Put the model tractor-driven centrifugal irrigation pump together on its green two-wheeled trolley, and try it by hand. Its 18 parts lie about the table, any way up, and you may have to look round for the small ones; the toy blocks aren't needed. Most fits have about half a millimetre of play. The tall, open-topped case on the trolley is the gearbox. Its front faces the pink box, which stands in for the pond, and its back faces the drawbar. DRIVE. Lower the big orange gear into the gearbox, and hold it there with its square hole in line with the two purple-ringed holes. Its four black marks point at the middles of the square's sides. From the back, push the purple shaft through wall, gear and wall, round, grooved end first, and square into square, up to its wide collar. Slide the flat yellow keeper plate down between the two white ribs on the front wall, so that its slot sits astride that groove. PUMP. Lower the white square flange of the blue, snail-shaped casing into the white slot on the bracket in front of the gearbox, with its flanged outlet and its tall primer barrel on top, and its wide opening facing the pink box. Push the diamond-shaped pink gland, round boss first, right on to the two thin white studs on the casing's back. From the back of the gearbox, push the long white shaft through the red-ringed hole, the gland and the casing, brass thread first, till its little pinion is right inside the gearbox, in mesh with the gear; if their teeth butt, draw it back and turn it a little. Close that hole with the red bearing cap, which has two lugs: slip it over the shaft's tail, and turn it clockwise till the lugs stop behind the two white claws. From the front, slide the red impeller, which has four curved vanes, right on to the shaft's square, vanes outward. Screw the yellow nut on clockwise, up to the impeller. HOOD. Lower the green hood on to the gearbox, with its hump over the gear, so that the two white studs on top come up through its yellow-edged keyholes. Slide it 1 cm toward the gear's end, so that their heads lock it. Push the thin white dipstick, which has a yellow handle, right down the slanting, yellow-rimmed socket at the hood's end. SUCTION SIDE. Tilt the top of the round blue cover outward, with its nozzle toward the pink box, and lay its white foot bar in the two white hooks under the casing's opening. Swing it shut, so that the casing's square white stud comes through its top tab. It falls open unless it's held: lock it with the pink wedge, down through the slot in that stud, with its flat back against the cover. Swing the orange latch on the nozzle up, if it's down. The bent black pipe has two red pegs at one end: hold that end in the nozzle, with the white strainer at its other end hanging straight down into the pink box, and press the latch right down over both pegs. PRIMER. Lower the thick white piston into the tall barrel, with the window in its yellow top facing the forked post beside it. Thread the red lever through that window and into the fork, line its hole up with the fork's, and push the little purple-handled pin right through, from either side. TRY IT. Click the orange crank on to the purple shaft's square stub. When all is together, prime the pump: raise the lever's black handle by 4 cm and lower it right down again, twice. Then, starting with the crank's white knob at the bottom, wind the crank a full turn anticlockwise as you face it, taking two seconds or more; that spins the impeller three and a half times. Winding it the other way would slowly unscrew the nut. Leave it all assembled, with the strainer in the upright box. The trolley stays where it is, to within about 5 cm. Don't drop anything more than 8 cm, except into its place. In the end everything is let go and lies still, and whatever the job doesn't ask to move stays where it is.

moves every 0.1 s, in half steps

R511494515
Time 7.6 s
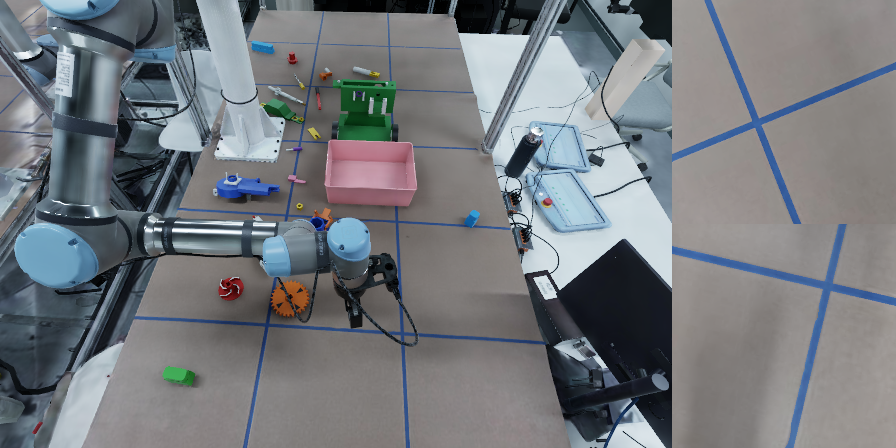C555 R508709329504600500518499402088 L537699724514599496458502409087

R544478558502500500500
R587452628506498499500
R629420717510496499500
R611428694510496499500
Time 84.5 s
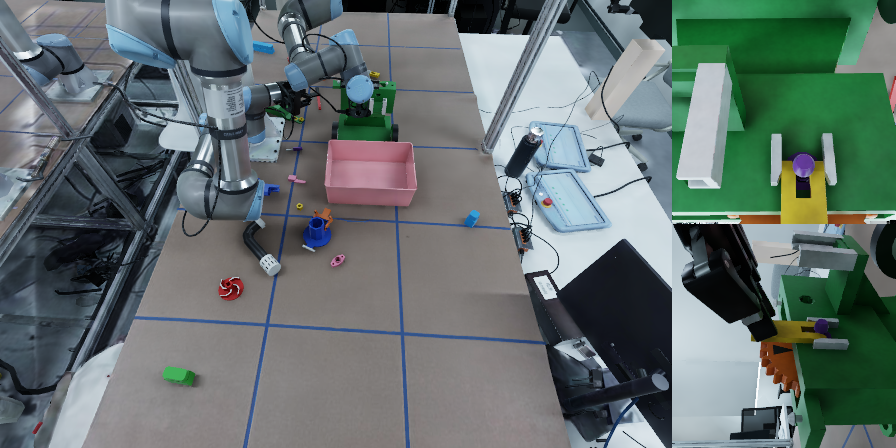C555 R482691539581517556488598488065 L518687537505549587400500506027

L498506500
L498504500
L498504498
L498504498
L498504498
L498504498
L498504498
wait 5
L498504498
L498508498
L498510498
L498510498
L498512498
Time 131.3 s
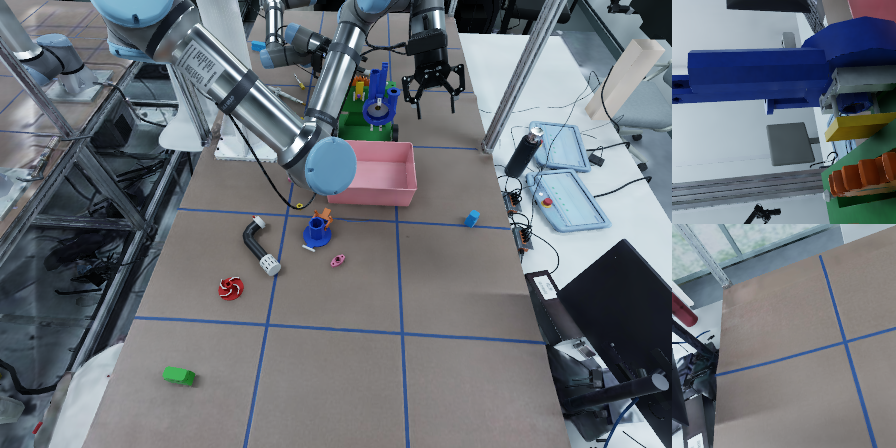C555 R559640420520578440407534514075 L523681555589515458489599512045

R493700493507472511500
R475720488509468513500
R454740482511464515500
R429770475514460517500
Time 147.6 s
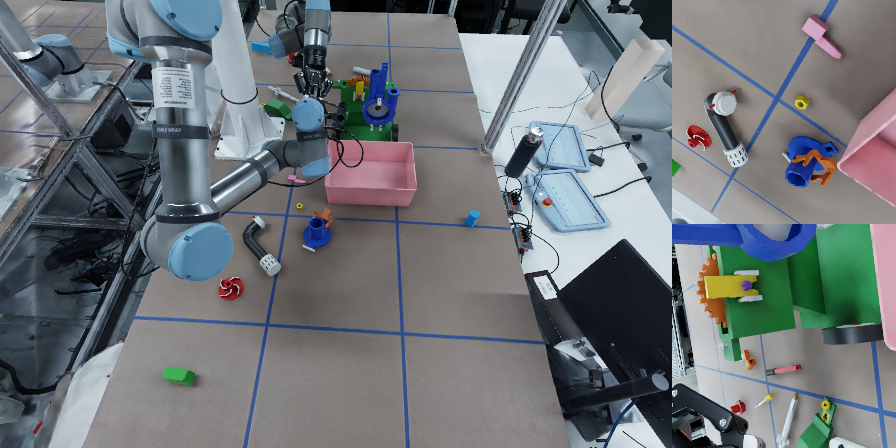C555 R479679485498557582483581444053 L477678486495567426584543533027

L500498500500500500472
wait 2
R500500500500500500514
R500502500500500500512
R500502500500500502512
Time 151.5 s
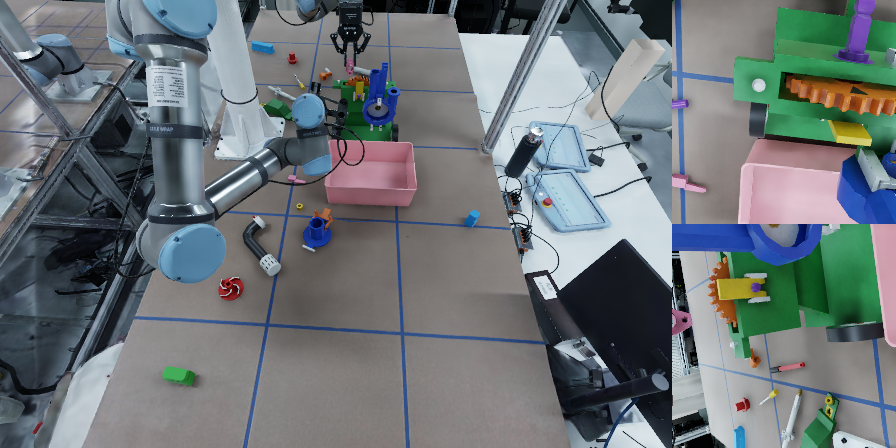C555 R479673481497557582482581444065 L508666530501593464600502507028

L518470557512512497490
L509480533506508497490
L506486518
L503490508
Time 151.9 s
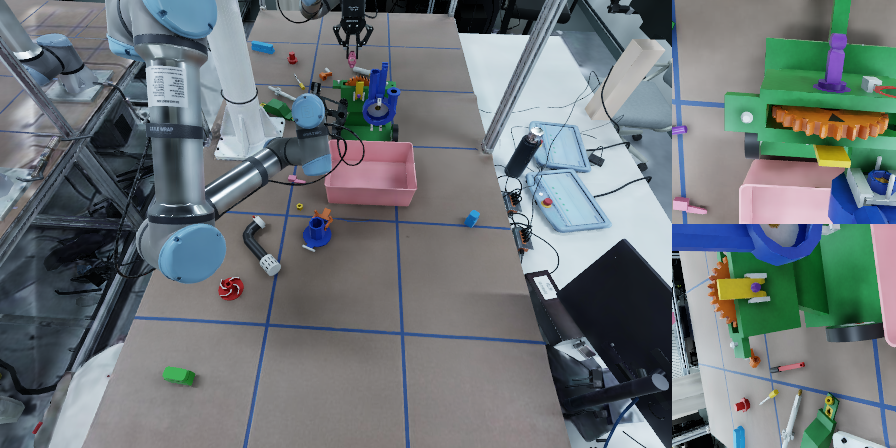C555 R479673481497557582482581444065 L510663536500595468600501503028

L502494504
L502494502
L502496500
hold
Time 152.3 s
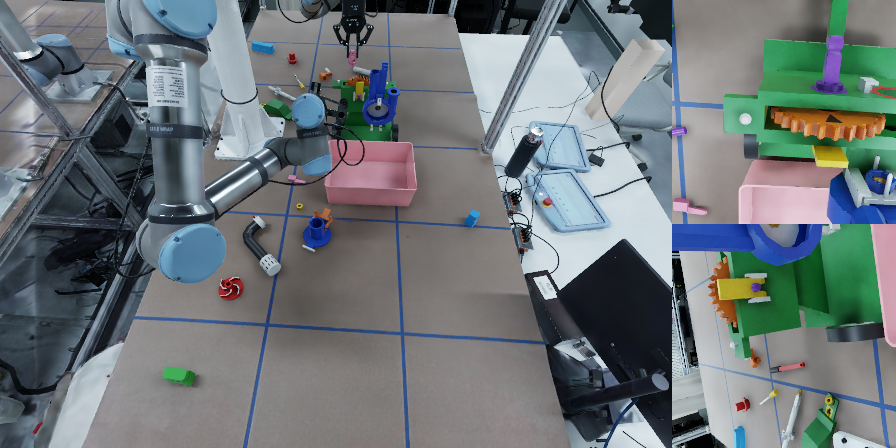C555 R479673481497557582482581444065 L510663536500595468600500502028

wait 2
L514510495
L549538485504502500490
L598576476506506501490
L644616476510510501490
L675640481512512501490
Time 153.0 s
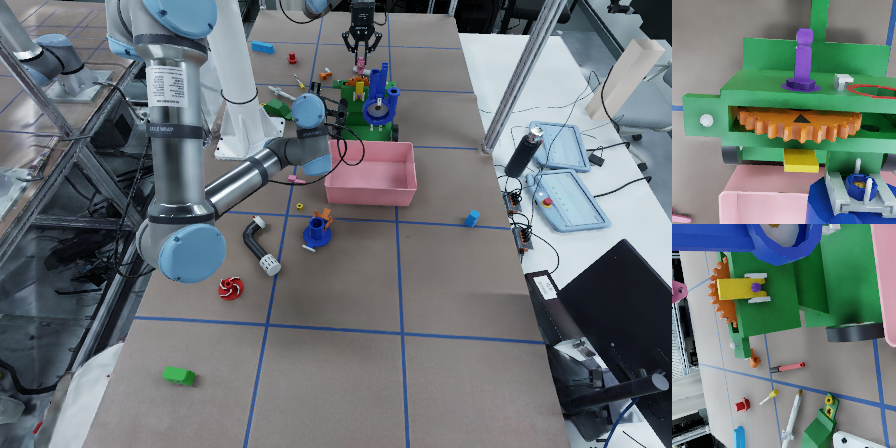C555 R479673481497557582482581444065 L520670534500595470600500500028

L678646493512512501490
L649624502510510501490
L605588506506508501490
L563554506
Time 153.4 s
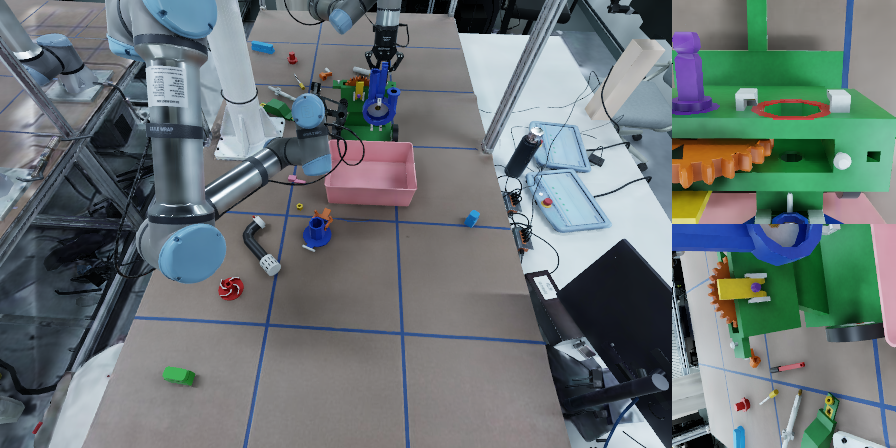C555 R479673481497557582482581444065 L537684533498597474600501496028

L533530505
L516516502
L508508501
L504504500
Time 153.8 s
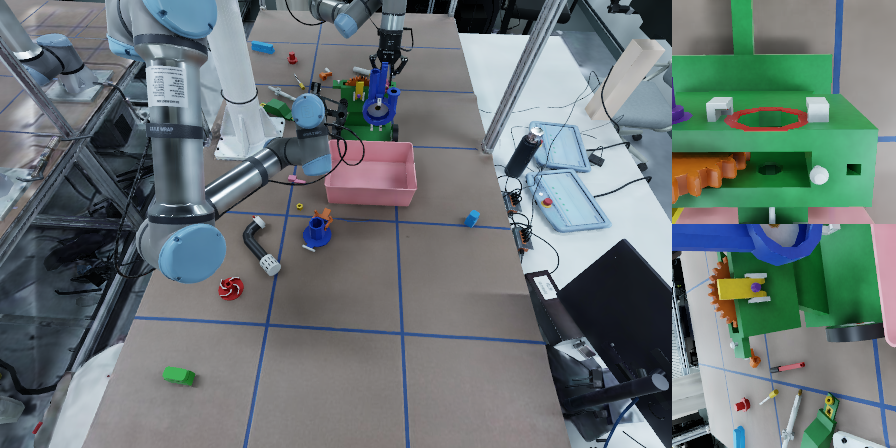C555 R479673481497557582482581444065 L541687534498597475600501495028

hold
hold
hold
R504504502500498496500
R521518510499492488500
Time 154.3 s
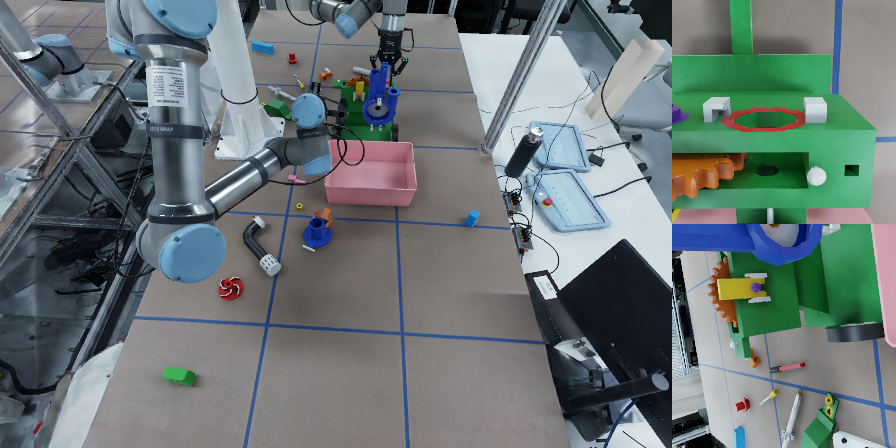C555 R479673481497557582482581444065 L541688533498597475600501495028

R544534524502484476500
R574554541503474464500
R600570557505464449500
R624578572506456437500
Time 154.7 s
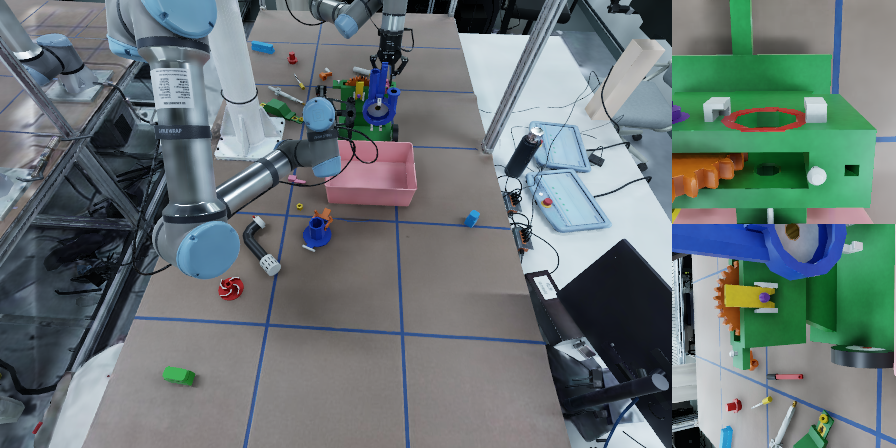C555 R487679485497556583499583444065 L541688533498597475600501495028

R641580587507450429500
R650576598507446425500
R650568602507444423500
R644556603507446425500
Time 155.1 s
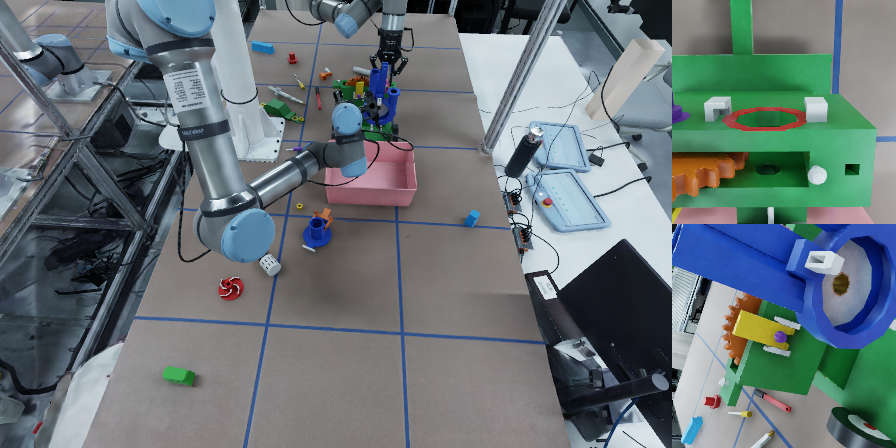C555 R504688496496555583536579450065 L541687533498597475600501495028

R632542596505452431500
R610530582506460441500
R582520562504470455500
R554510541503480472500
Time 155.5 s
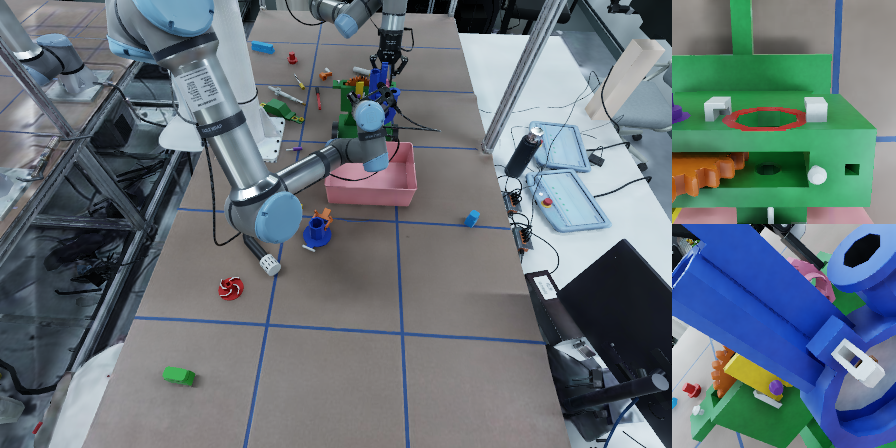C555 R517693507495554584563567461065 L541687533498597475600501495028

R532506523502488484500
R517502512501494492500
R509500505
R504500502
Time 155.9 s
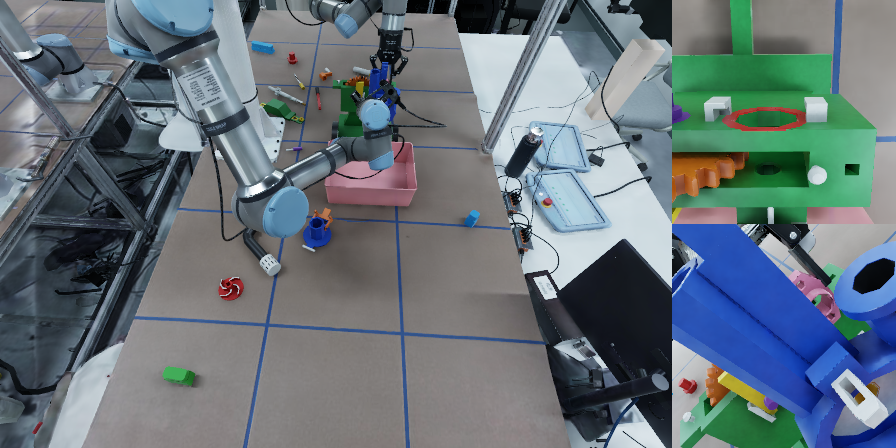C555 R520693509494554584567564463065 L541687533498597475600501495028

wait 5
L498502500
hold
L498512500
L498522500
L498530502
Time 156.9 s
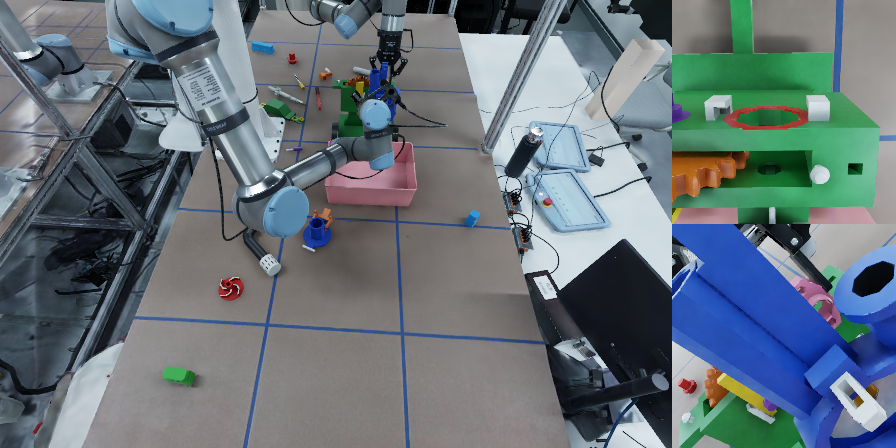C555 R520693509494554584568564464065 L541688533498597474600501494028

L498538502
L498530502
L498530502
L498530504
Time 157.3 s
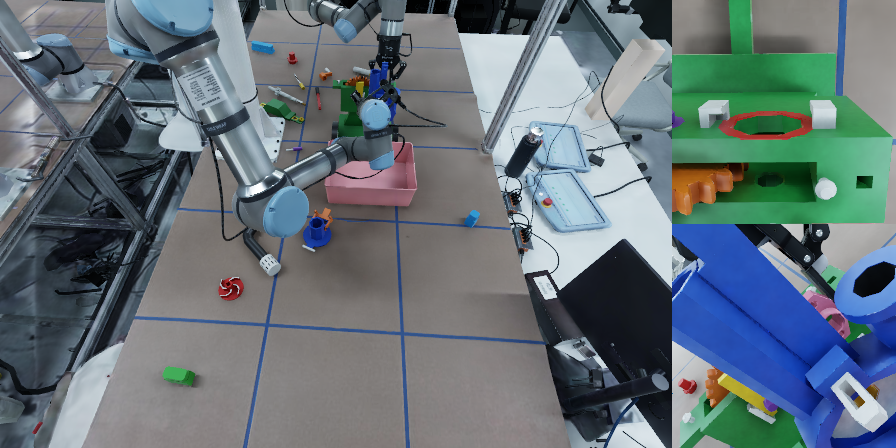C555 R520693509494554584568564464065 L540692533498597474600501494028

L498528504
L498528504
L498526504
L498526502
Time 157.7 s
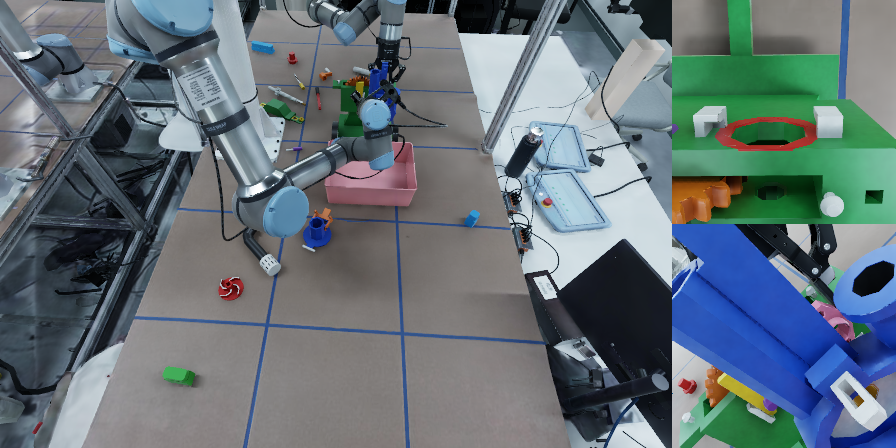C555 R520693509494554584568564463065 L540695533498597474600501494027

L498522502
L496520502
L492516503
L490512503
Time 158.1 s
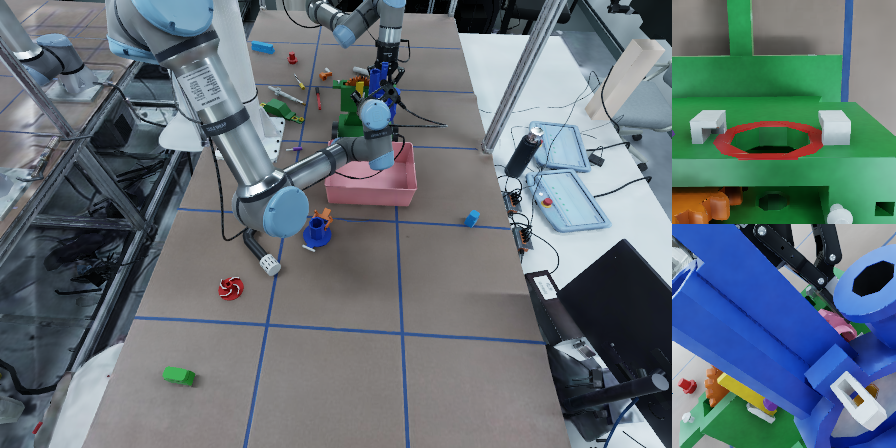C555 R520693509494554584568564463065 L540697533498597474600501494027

L490510503
L488506503
L490504501
L490504501
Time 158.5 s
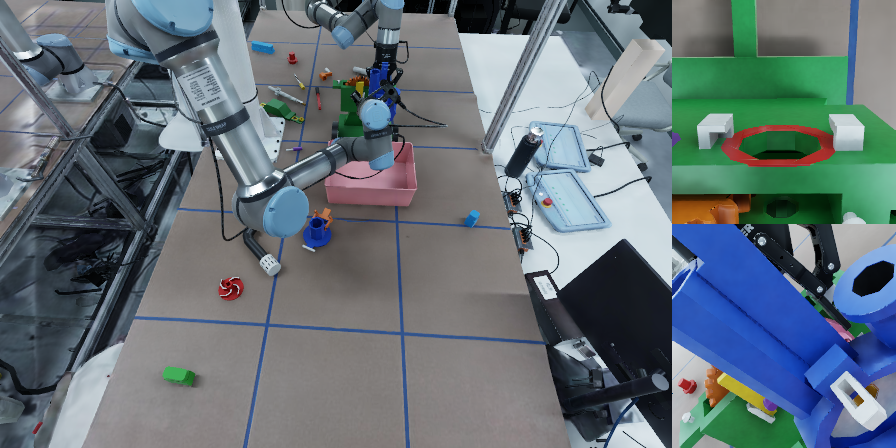C555 R520693509494554584568564463065 L538699534498597475600501495027

L492504501
L492504501
L492504503
L492502503
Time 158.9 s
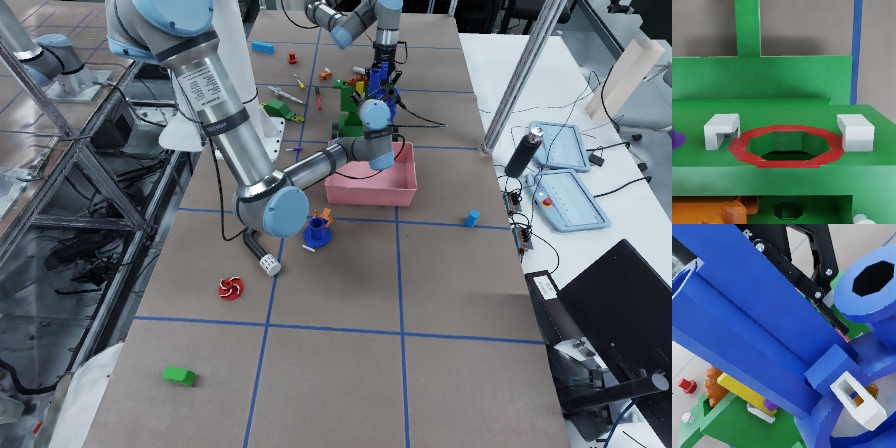C555 R520693509494554584568564463065 L538699534498597475600501495027

L492502503
L492504503
L492504503
L492504503
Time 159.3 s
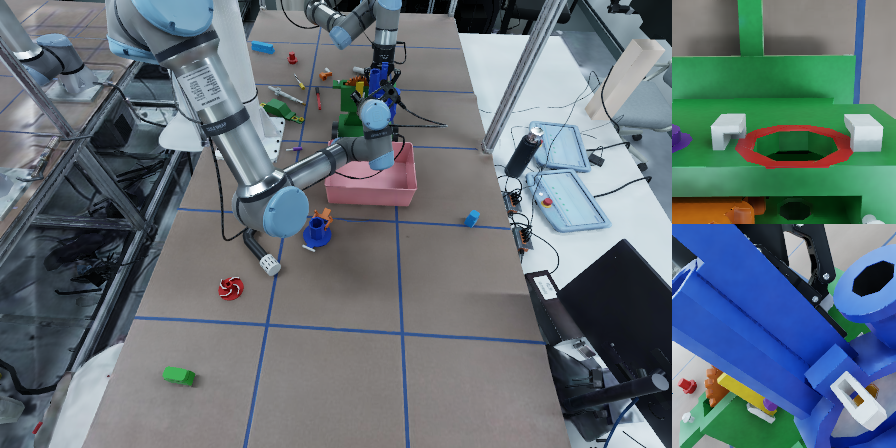C555 R520693509494554584568564463065 L536699534498597474600501494027

L492504503
L492504503
L492504503
L494504503
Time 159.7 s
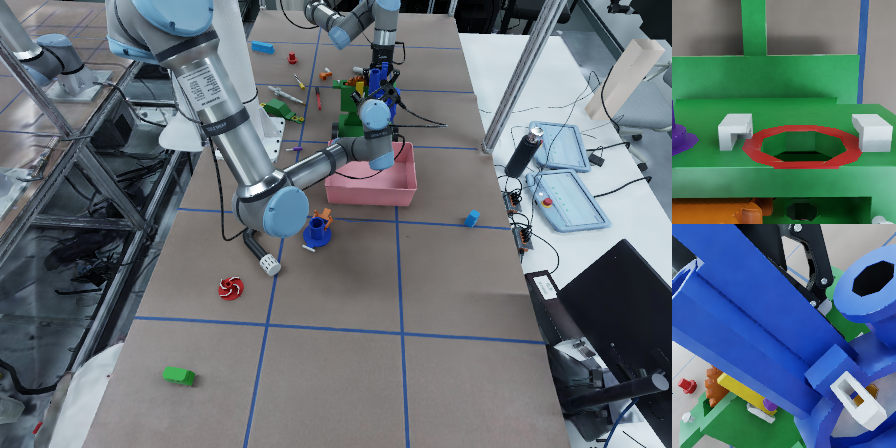C555 R520693509494554584568564463065 L536700534498597474600501494027

L496502504
L498502504
L500502504
L500502504
L500502504
L500502504
L500502504
L502502504
L502502504
L502502504
L502502504
L502502504
L502502504
L502502504
L502502502
L502502500
L502502498
L502502496
L501502494
L501502494
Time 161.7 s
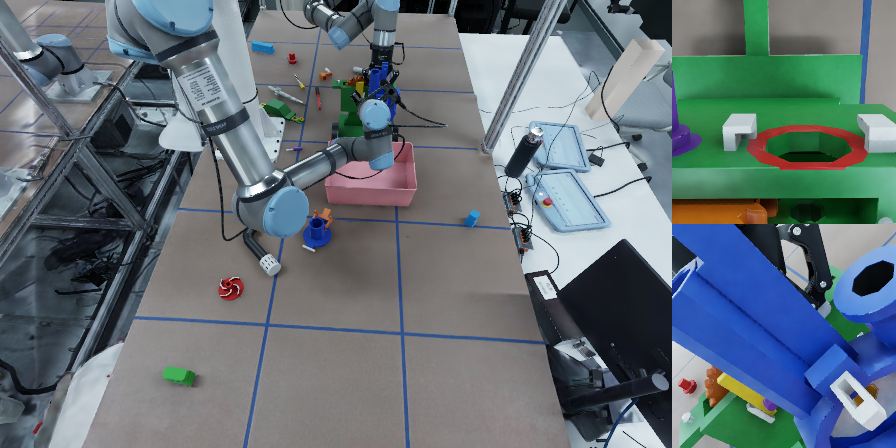C555 R520693509494554584568564463065 L535700533498597474600501495027

L501500492
L501500492
L499498490
L499498488
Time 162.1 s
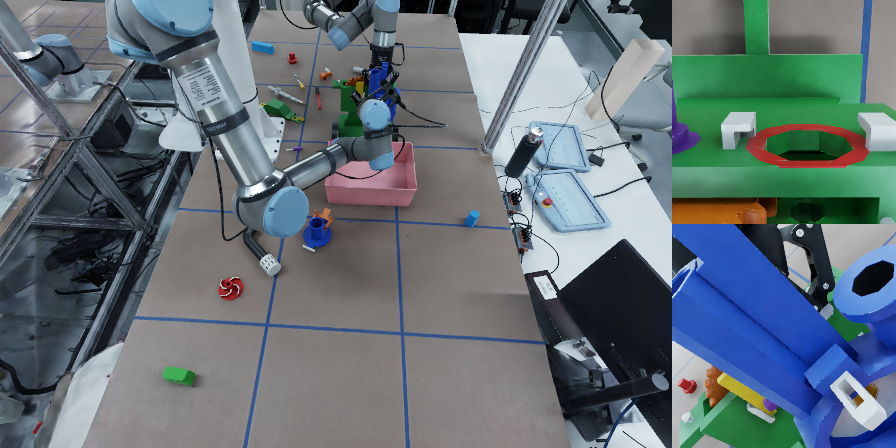C555 R520693509494554584568564463065 L535701533498597475600501495027

L501496488
L501496488
L501496490
L501498492
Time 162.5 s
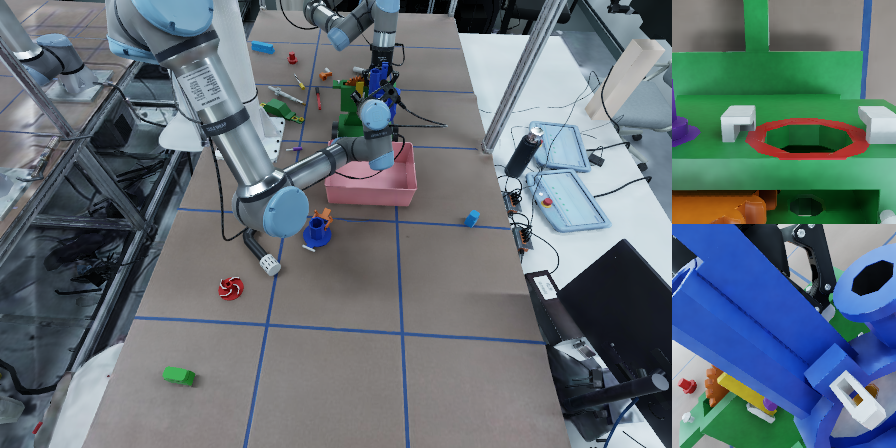C555 R520693509494554584568564463065 L535701532498597475600501495027

L499498494
L500498496
hold
hold
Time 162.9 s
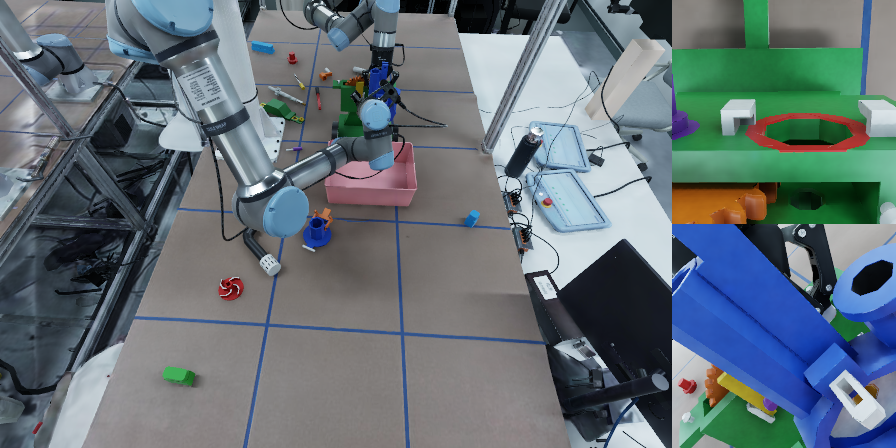C555 R520693509494554584568564463065 L535700532498597475600501495027

hold
L500500498
L500500496
L499500494
L501500494
L501500494
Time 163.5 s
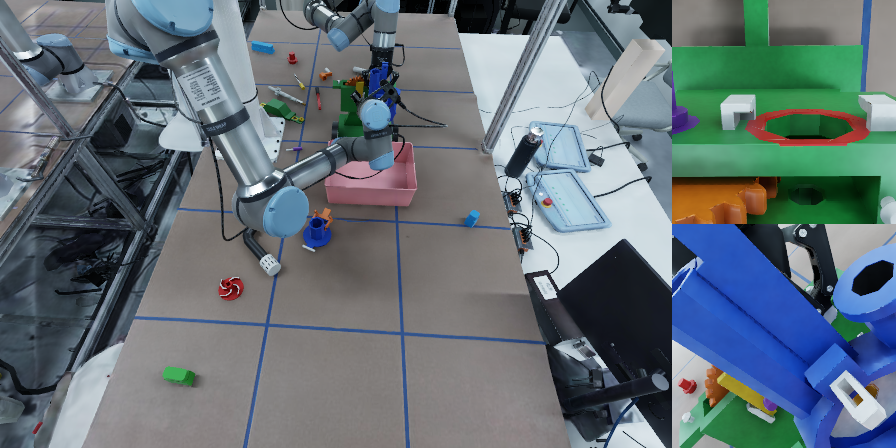C555 R520693509494554584568564463065 L535700531498597475600501495027

L501500494
L499500494
L499500494
L499500494
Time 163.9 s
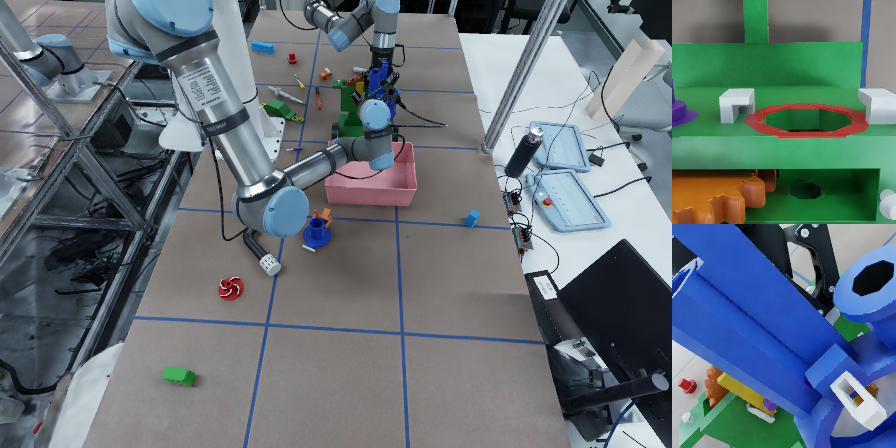C555 R520693509494554584568564463065 L535700530498597475600501495027

L499500494
L499500494
L499500494
L500500496
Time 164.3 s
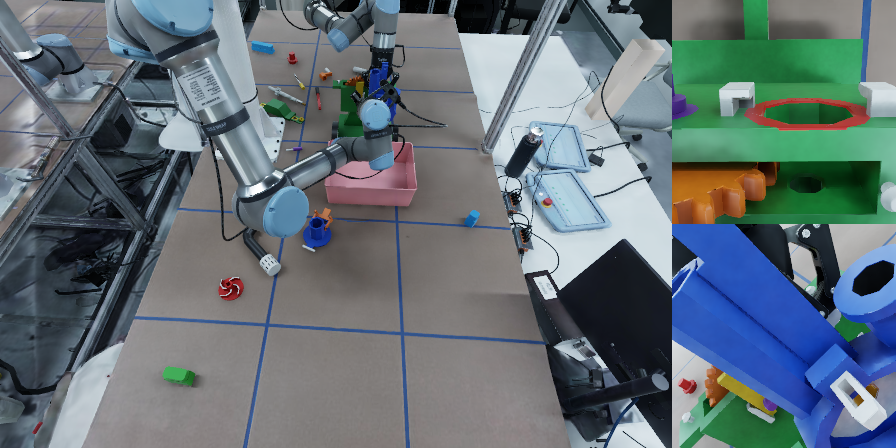C555 R520693509494554584568564463065 L535700529498597474600501495027

hold
hold
hold
L500500498502498500517
L500500500502498500517
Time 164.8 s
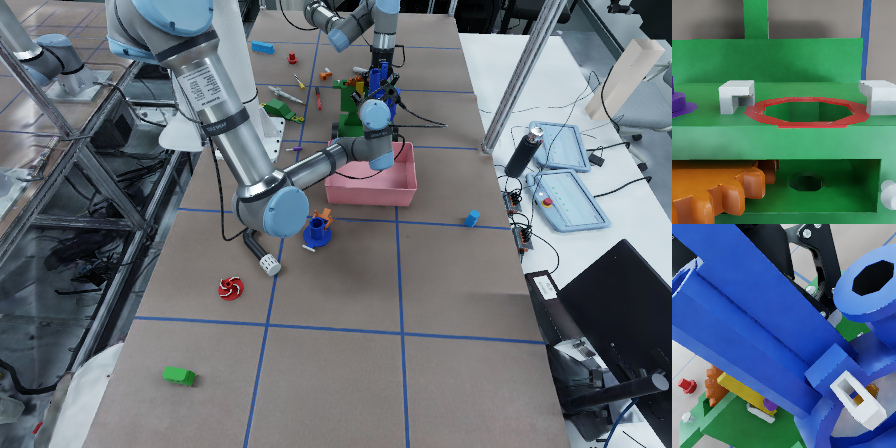C555 R520693509494554584568564463065 L535700529498597475600501495027

L500500500500500500517
L500500500500500500517
L500488502500500500517
L501476506500500500505
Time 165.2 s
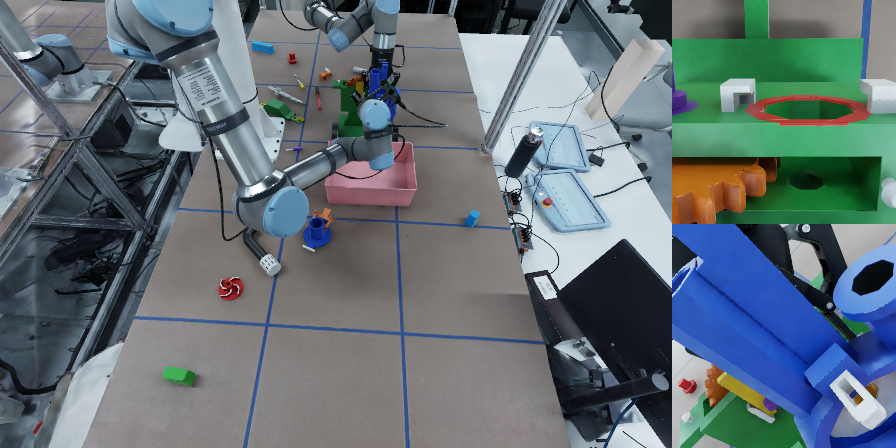C555 R520693509494554584568564463065 L535700529498597475600501495044

L501466510
L503456512
L503452514
L503452514
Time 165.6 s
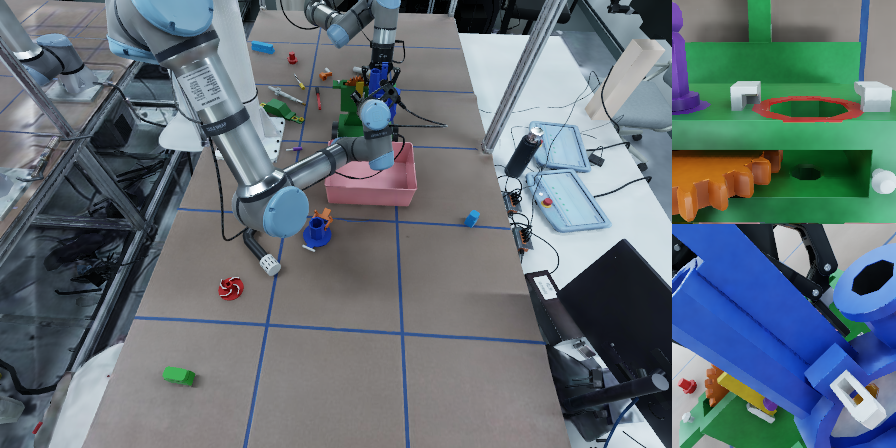C555 R520693509494554584568564463065 L535696530498597475600501495044

L503462512
L503474508
L503484506
L502490504
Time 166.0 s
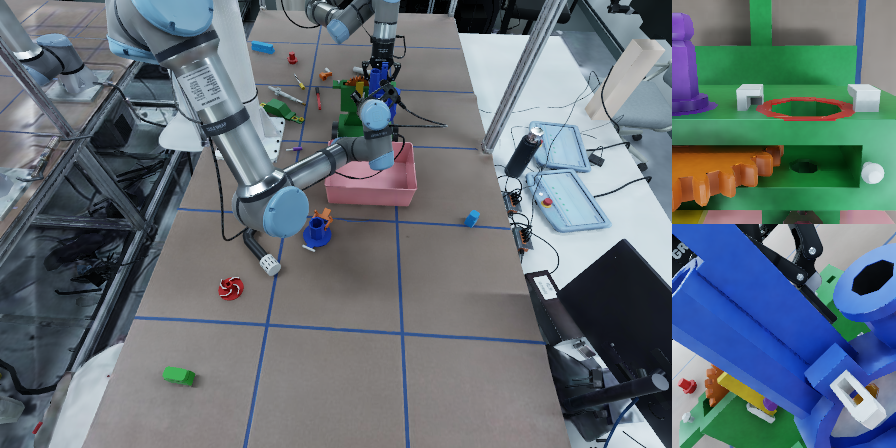C555 R520693509494554584568564463065 L535693531498597475600501495044

L502494504
L504494504
L504496504
L502498502
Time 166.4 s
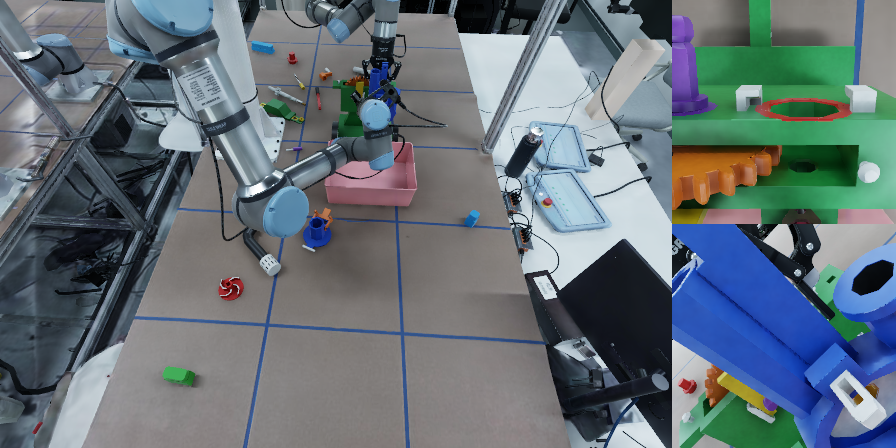C555 R520693509494554584568564463065 L535692531498597475600501495044

hold
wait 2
L497488506
L490454521500498498500
L476406544499494494500
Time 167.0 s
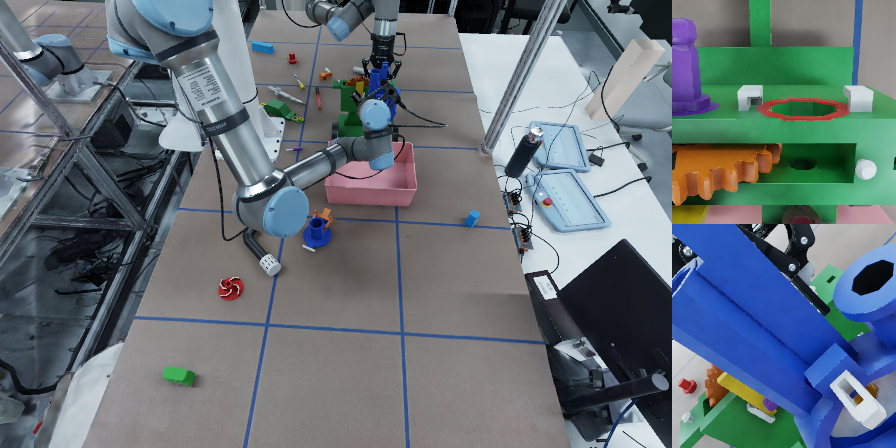C555 R520693509494554584568564463065 L535691531498597475600501495044

L461360574499492492500
L442322602501490490500
L424304624501488488500
L413308635501488488500
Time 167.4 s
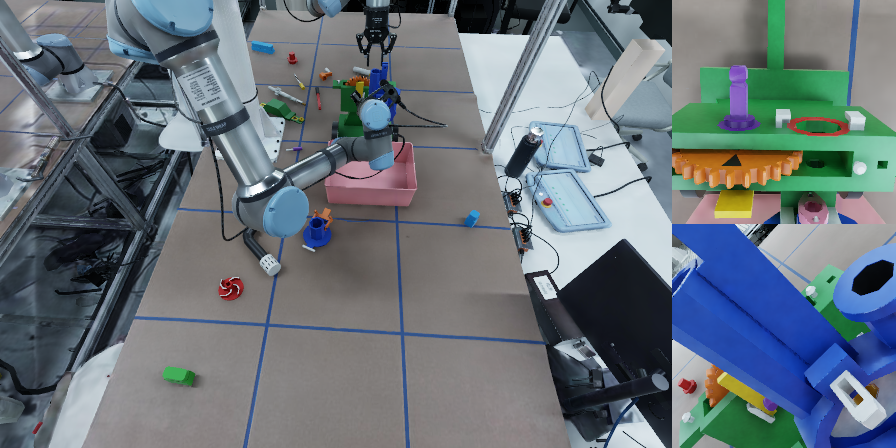C555 R520693509494554584568564463065 L530673540502597475600497499044

L412332631501488488500
L426372610499490490500
L449418575499494494500
L468454547
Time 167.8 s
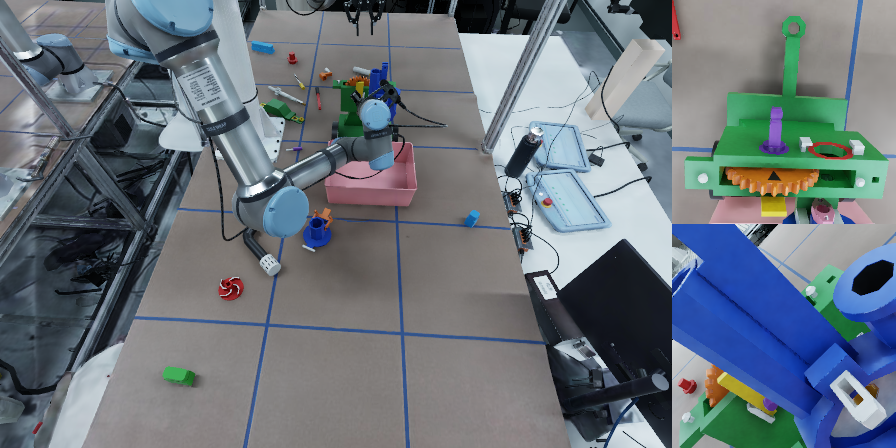C555 R520693509494554584568564463065 L520652555508596475600492503044

L484478526
L493490513
L497498506
hold
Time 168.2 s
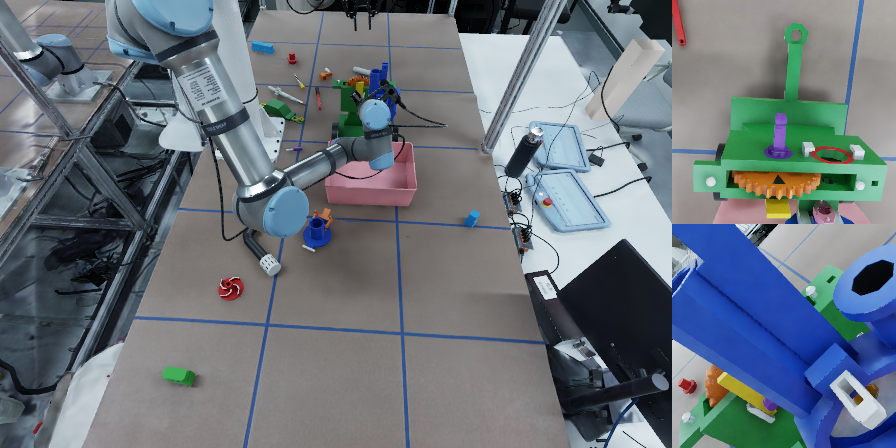C555 R520693509494554584568564463065 L518650557509596475600492504044

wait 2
L498510500502498500500
L492534503504496502500
L481572508508490501500
L463620514510484503500
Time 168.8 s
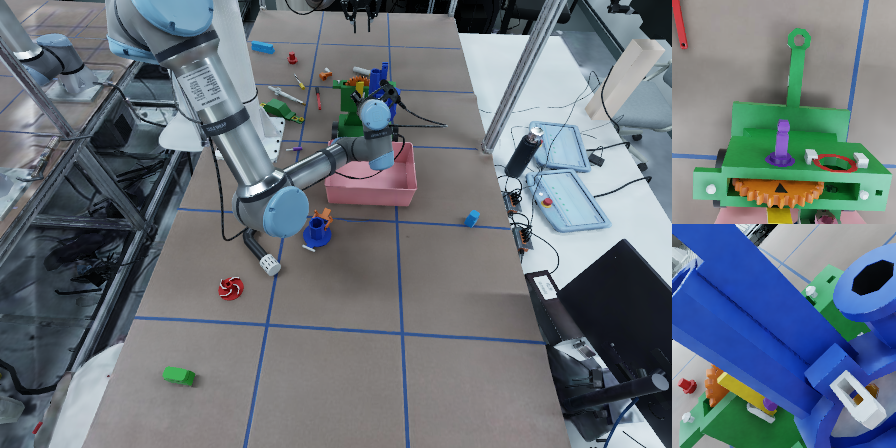C555 R520693509494554584568564463065 L518654558509597477600492505044

L444666521514478501500
L421706532518472500500
L394738542520468498500
L411690535516474498500
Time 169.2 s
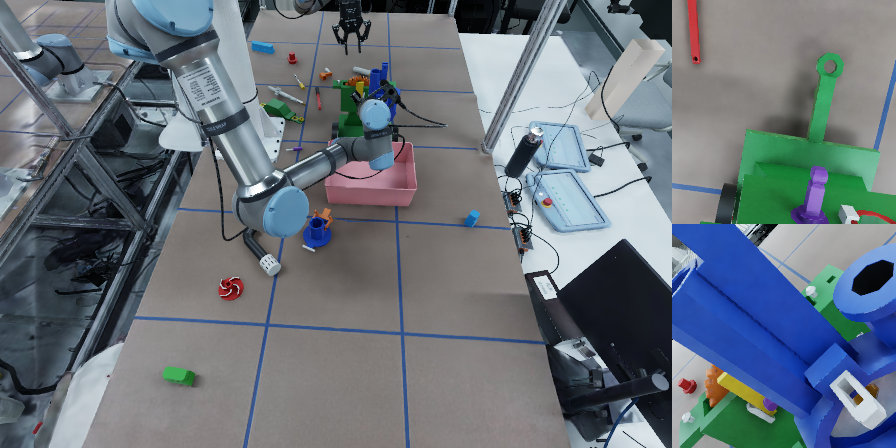C555 R520693509494554584568564463065 L509677562511598485598492516044

L388700545516474494500
L365708557515472492500
L386664547511478493500
L361676562511474489500
